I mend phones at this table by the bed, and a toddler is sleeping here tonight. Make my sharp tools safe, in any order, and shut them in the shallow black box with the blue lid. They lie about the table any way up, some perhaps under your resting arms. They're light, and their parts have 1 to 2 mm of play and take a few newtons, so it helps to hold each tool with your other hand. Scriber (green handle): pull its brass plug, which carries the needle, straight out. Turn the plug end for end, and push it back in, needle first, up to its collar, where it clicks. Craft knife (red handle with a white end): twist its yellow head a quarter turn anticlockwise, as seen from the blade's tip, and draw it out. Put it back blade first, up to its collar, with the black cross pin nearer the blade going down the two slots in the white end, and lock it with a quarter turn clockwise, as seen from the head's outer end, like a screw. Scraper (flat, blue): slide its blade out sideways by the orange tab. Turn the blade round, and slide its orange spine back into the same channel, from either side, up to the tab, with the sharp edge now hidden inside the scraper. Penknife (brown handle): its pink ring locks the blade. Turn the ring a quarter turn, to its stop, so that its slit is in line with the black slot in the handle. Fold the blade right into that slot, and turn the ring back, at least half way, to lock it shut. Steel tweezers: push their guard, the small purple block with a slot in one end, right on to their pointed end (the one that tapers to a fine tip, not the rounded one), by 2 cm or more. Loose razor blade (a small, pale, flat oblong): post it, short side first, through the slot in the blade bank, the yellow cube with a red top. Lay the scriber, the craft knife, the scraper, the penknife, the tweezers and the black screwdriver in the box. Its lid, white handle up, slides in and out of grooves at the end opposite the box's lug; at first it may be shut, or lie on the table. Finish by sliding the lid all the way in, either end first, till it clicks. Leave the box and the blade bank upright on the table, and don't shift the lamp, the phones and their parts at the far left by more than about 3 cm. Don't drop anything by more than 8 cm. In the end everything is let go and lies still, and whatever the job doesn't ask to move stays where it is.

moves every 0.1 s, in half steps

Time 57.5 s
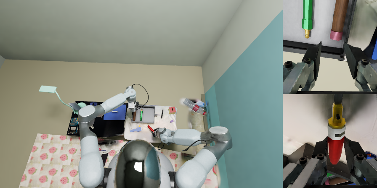C565 R527838314472592529425498434022e620717278 L487825364515599501401515493034e415719308

R491410513495518514490 L503456470488450457500e404494454
R483418516488530525490 L505448465484446451500
R480436524475550538490 L507446465475446448500
R473446533468564547490 L507450461469448449500
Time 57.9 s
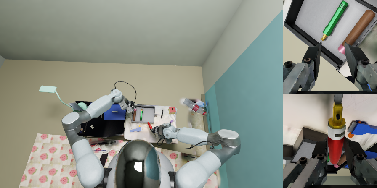C565 R522823316460588524413472459022e627712271 L488815357549587499423543452034e396719296

R477454540460570550490e522512454 L505450465465450449500
R479460536452570550490e516516458 L501450464461454449500
R480460542446570549490 L501450466457458450500
R479460540442566547490 L499450466453460450500
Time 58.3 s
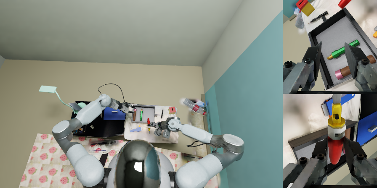C565 R516814322439577517426436521022e629714265 L489803350579561498464545418034e385722284

R481460540436562544490 L497454468448466452500
R481462538431560540490 L493456466446472453500
R479462540429556536490 L495454470444476453500e499546462
R477462536425550537490e485532507 L493458468440482453500e505552461
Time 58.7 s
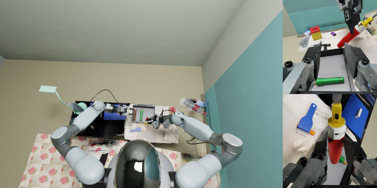C565 R512807328424565510462443573022e628716266 L489793343595532497490519402034e383727277

R477464538421546535490e479538512 L498462474446488457500
R477466536417544534490 L504470478455492464500
R481470534422534527490 L527482486470496477500
R485474529430526522490 L551492487483498487500
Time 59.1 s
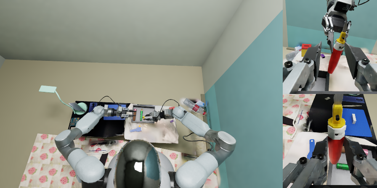C565 R506799334411545500500499600022e623723270 L492786338600504497498486401034e386735273

R490482523453518514490 L554492493491500493500
R495492514470510507490 L543496492
R498496504484504503490e494514497 L524500498
R498496504e497512494 L510500497
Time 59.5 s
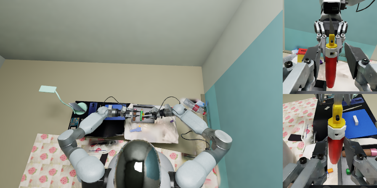C565 R505797336409541498506518598022e620726272 L499785337600502497498483402034e388738274

hold
hold
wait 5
L508500501
L516500501
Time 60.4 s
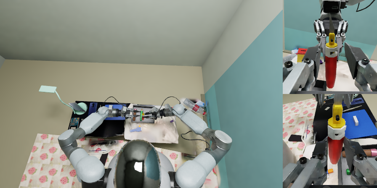C565 R505797336409540498506519598022e620727271 L500786337600502497498483402034e389738275

L528498499
L536496501
L532496499
L520496498
